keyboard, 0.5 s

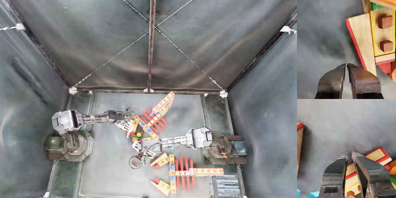R -3 1210 189, -1 100 0, -85 0 52, 4. L -148 1210 341, 0 100 -1, 86 0 -51, 2. Camera 1235, 2 90 43, 100 -2 0

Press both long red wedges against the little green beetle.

R> a9 w15 x1 L> d13 f1 s8
